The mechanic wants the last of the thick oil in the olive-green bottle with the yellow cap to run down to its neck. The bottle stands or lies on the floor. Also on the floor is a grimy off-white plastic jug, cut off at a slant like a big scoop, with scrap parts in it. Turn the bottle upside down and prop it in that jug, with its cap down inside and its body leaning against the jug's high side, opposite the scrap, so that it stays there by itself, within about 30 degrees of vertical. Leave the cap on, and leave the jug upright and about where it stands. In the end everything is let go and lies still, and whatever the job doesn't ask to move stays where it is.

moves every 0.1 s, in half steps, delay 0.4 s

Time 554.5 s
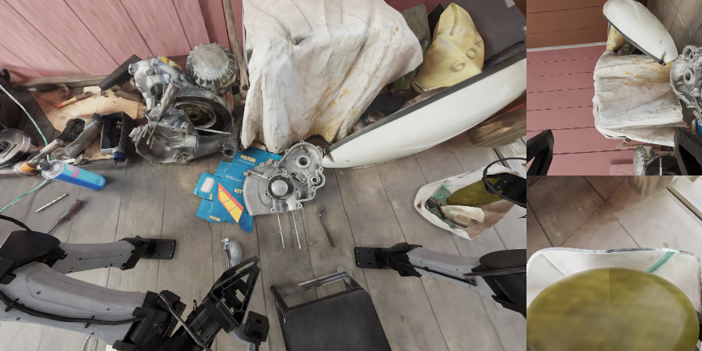C570 R690634295529571564589503455089 L499599242569501572495600504098

R512442502503500495500
R514416500505500493500
R516384502509498489500
R518364500512498484500
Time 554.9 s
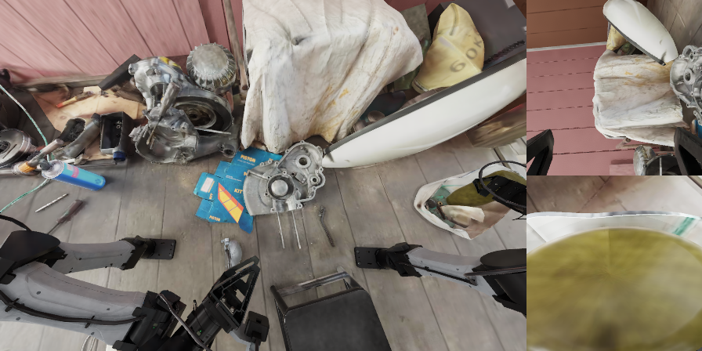C570 R687639292525577559588506454097 L499599242569501572495600504098

R518356498512498482500
R514358498514498482500
R514378502514496482500
R513402504512496484500
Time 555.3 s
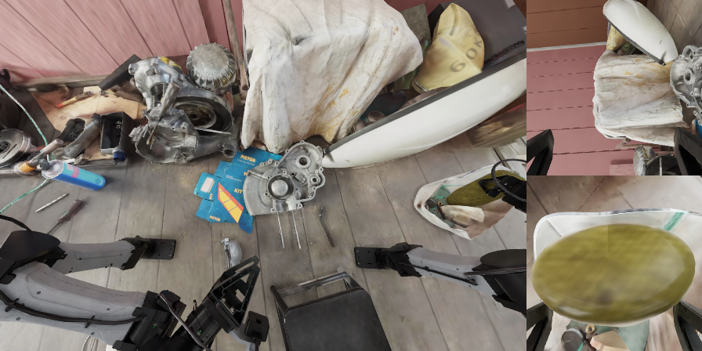C570 R685630289522580556587509452097 L499599242569501572495600504098

R513432508511496488500
R516450512511496488500
R516460512511496490500
R514460512509498491500
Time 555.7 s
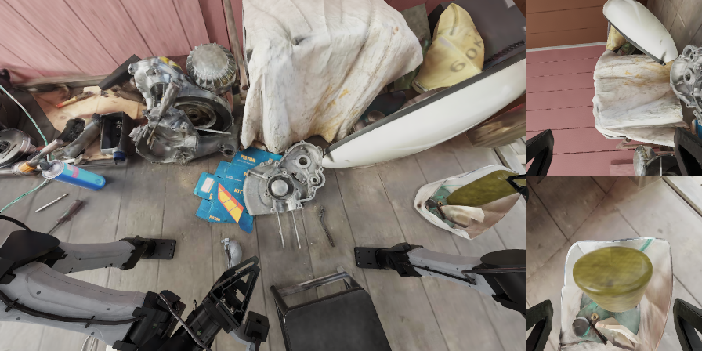C570 R685615286525578557588507452097 L499599242569501572495600504098

R514460512509498491500
R514458512511498490500
R514458512511498488500
R512458513511498488500
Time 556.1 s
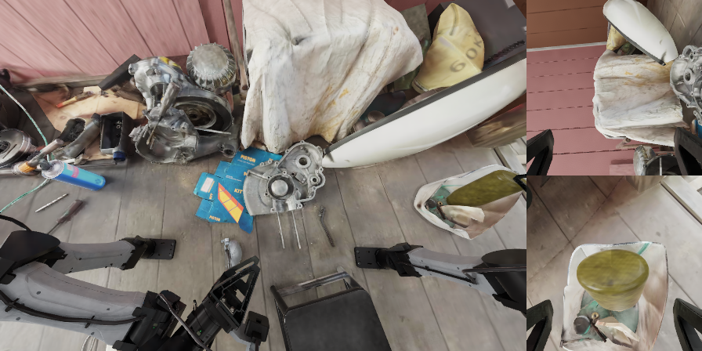C570 R685614286525578557588507453097 L499599242569501572495600504098

R512460513509498489500
R512460513509498491500
R512460513509498489500
R514458512511498488500
R514458512509498489500
R500500500500500500500
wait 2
R506484503503500494500
R509480505503500494500
R507480505503500494500
R507480505503500494500
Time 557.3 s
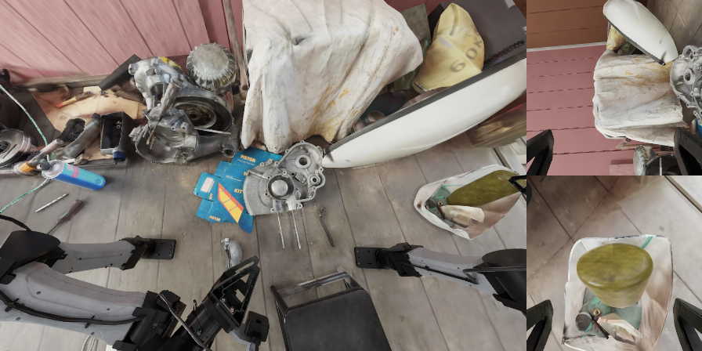C570 R684617286523580556587509452098 L499599242569501572495600504098

R507480505503500494500
R507480505505498493500
R507480507505498493500
R507480507505498493500
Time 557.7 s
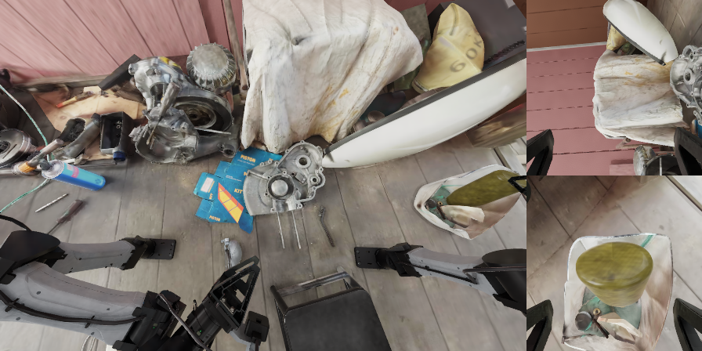C570 R684617286523580556587509452098 L499599242569501572495600504098

R507480505505500493500
R507480505505500495500
R507480505505500495500
R507480507505500493500
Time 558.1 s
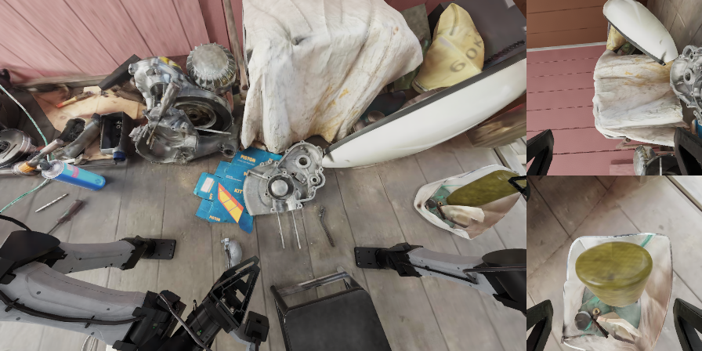C570 R684617286523580556587508452098 L499599242569501572495600504098

R507480507505500493500
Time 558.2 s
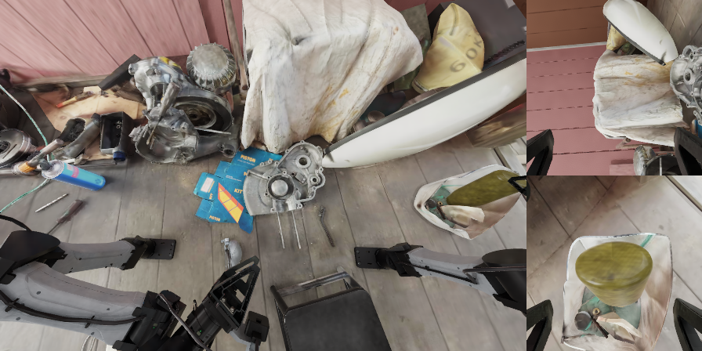C570 R684617286523580556587508452098 L499599242569501572495600504098

done
